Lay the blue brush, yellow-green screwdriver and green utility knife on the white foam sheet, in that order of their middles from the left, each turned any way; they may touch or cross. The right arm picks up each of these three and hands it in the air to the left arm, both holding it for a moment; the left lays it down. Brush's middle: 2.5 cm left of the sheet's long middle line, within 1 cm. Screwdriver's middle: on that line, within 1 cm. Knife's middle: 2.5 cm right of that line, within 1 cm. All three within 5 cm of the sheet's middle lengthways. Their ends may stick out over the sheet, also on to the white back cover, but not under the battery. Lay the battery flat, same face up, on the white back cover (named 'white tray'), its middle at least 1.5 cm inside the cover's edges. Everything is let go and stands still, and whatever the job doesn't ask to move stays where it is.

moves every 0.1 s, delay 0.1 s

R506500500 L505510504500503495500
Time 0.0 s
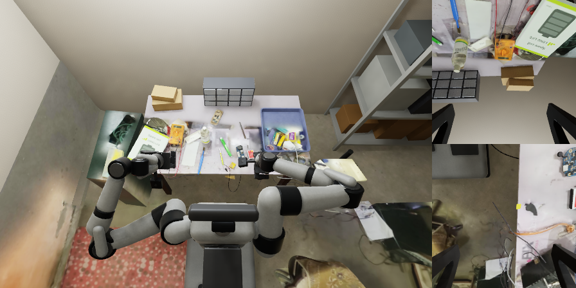C562 R551774357502600499504501600089e604686303 L442722356501581558400499503089e400720271

R511500500500499500500 L510521508500506489500
R519500501500497500500 L512529511500508486500
R523499502500497499500 L513529512501509485500
R517499501e498484492 L508517507502506491500
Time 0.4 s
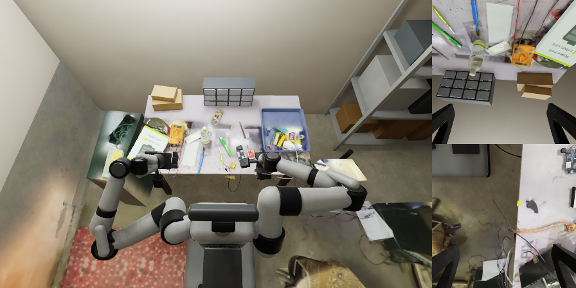C562 R556774357500600499500501600089e604683300 L447733360523580555403518515089e401724270

R515498501500497499500e497484493 L509515507502505491500
R513497502500493501500 L514522512501507488500
R511496504501495500500 L511521509500506491500
R516499501500496498500 L514515509501505492500
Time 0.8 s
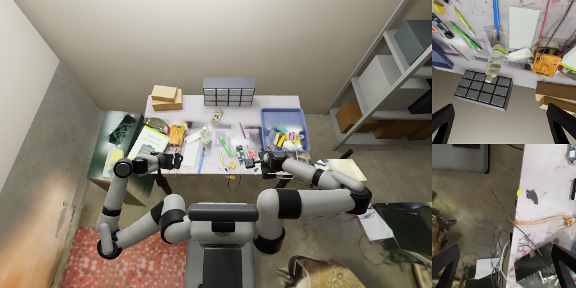C562 R561774358500600499495501600089e604678297 L451742363539576552408531523089e403731272

R513499500500493499500 L519519512500506490500e500505505
R515499500500493499500 L520524512499506489500e499502504
R515499500500493499500 L522522512499504493500
R513499499499492499500 L526521512497504495500
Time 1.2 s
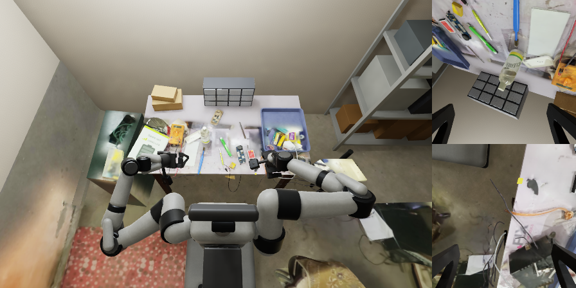C562 R564774359500600500484500599089e604676294 L459750367552571548415544528089e403733274

R513499499499492499500 L529518513498504495500
R510499500500495499500e497492496 L516510510
R510499501500495499500e497492497 L517509508498501501500
R507498502500492500500 L526511511497500502500
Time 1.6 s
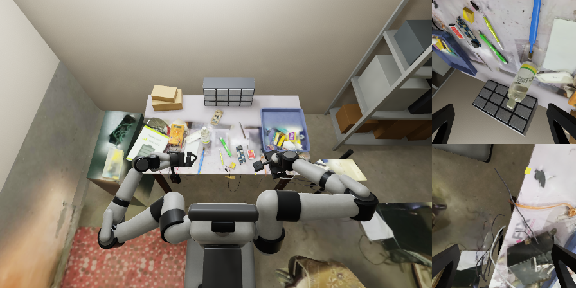C562 R569774358501600499476502597089e604674292 L468756371558569543419551529089e401731281

R506497503501489500500 L530515513496500503500e477417543
R507499501501494499500 L520500513e475410532
R509499500500495499500 L515499514501498504500e473372546
R509499501500492499500 L526509512496498504500e484347566
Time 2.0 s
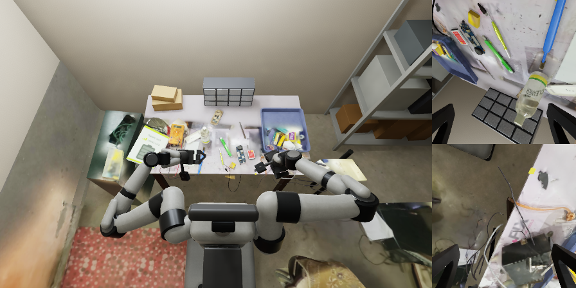C562 R569774358500600499464500593089e603673291 L478761374556573539417550526089e400727291

R512498501500491499500 L531511514495498505500e496330581
R509499499500495499500 L508503516500497508500e499347565
R509500499500495499500 L508508516499494511500e518360566
R508500499500492499500 L516514512497494513500e533376569
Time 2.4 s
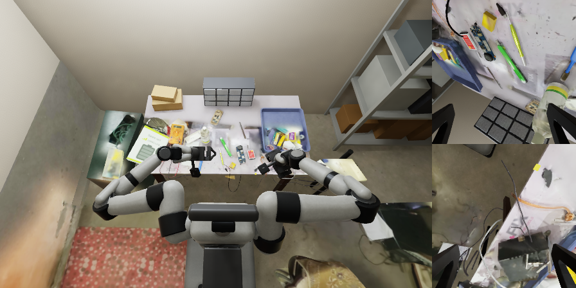C562 R572773359500600500455500589089e603673290 L490763377558575532419554522089e400709305

R510499500500490499500 L523517514497494516500e546392574
R508500500500494499500 L519514510499497516500e542412562
R507500500500495499500 L522517510498498518462e549424564
R507500500500492500500 L523517516498498519462e553440563
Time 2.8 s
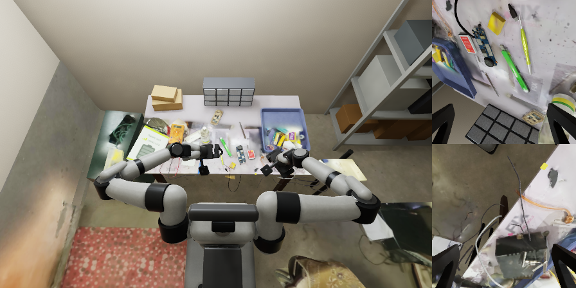C562 R574773359500600500446500584089e604672290 L498768378551581529414550512075e411690319

R509500501500490500500 L530510522498498517476e552461559
R510501500500490499500 L541499522498499511500e544483550
R509501499500490499500 L543504512495498507500e536498542
R507501499500492500500 L531511506494498506500e528504535
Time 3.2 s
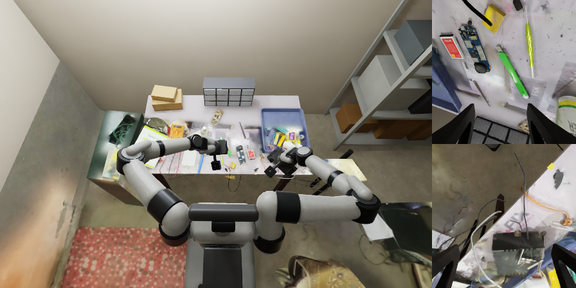C562 R576772359500600500434500575089e604672290 L510771387534590526406534506050e428681333

R508501499500492500500 L531512505494498506500e525513531
R508502499500490500500 L532513507493497508500e509548525
R506502499500494499500 L524509501496499504500e500542518
R503502499 L509512490e496520509
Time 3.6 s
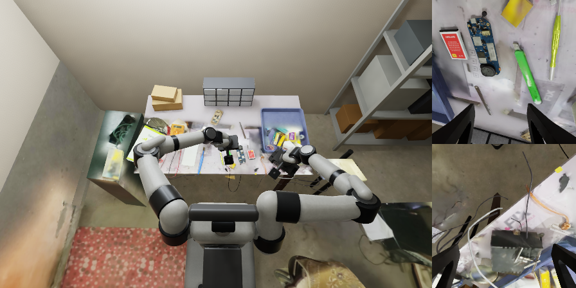C562 R579772360500600501426499568089e604672290 L522773391527594522404527500050e436689340

R501501498 L497510491e496503506
R502502498 L498500501e497500507
R502502498 L499499502e498499507
L500499502e498499507
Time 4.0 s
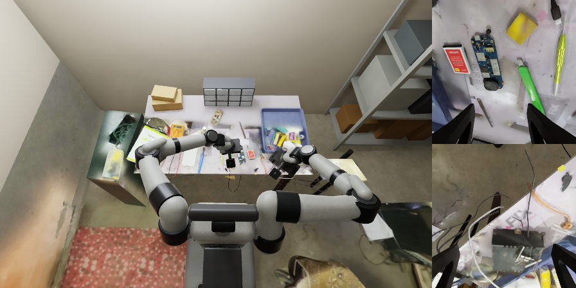C562 R579773359500600501426500567089e604672290 L521777388526595519404526500050e436693341

Le498499507
Le498499507
Le498499507
Le498500507
Le498500507
Le498500507
L510503503497498503500
L520506506494497507500
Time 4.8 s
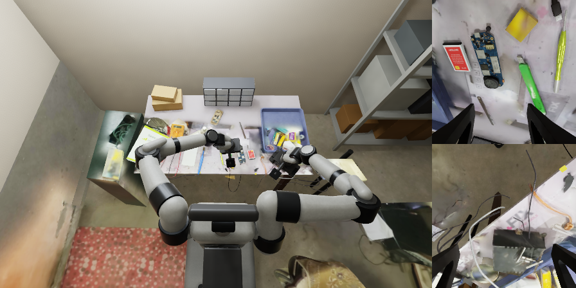C562 R579773359500600501426500567089e604673290 L521777389524595520403524499050e439693342

L530506506492497507500
L534508500491498506500
L529511500491498506500
L526510500492498506500
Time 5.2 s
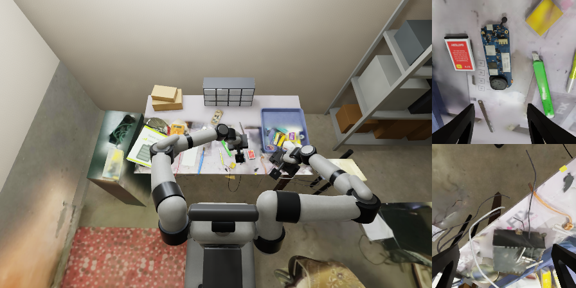C562 R579773359500600501426500567089e604673290 L530779394512598513401514491050e451697346

L525509499493499505500
L524509498494499504500e530517504
L521509498494499503500e527516502
L517511498495500503500
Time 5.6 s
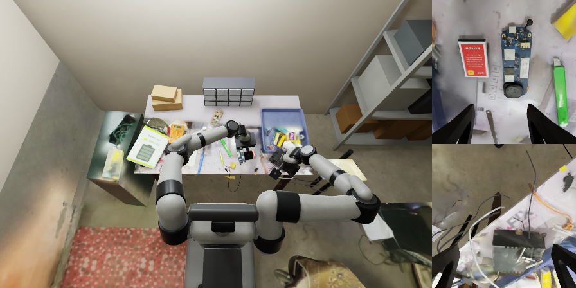C562 R579773359500600501426500567089e604673290 L538783395506600506401507487050e463702348

L514510499496500503500
L515508499497500503500
L514507498498501502500
L513508497498501502500
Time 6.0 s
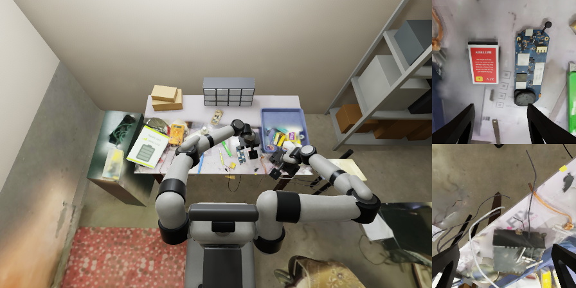C562 R579773359500600501426500567089e604673290 L542786397502600503401502486050e472705347

L510507498
L508507498498500501500
L507504497
L506504496
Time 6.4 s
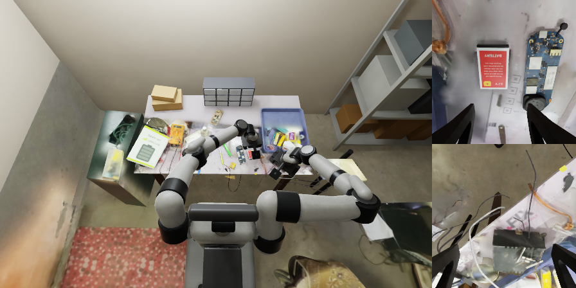C562 R579773359500600501426500567089e604673290 L545789397501600501401501484050e478706347

L506504497
L505505498
L505505497
L507505497
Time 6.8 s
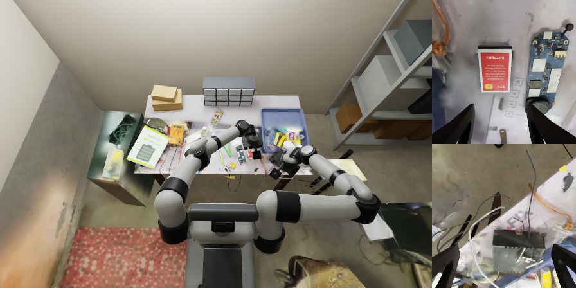C562 R579773359500600501426500567089e604673290 L545791397500600501401500485050e480707346

L506503497
L504501497
L504500497
L504500497
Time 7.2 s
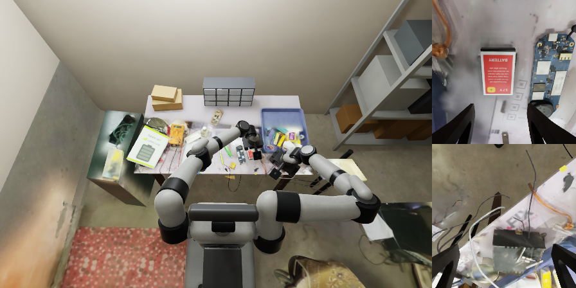C562 R579773359500600501426500567089e604673290 L546791397500600501401500485050e482707346

L503500497
L503500497
L502500497
L502500498
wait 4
L501502499499500501500
L501505499
L500505499
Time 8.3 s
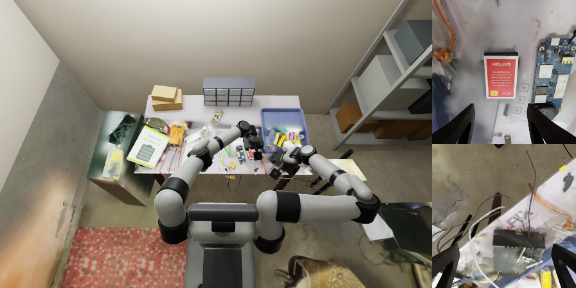C562 R579773359500600501426500567089e604673290 L547792396500600500401500485050e483707345

L500506499
L499506500
L499506499
L500505500
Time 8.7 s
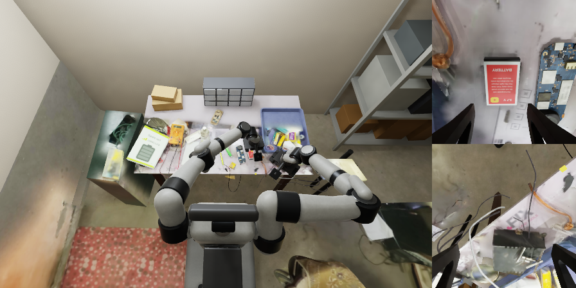C562 R579773359500600501426500567089e604673290 L547794396500600499401500485050e484708345

L499506500
L500506499
L499506500
L499507501
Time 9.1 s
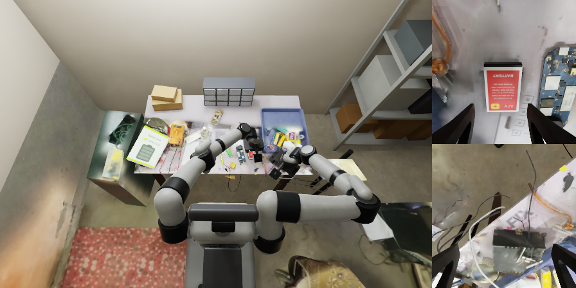C562 R579773359500600501426500567089e604673290 L548796395500600500401500486050e485709345

L499506501
L500506499
L500505500
L499506501
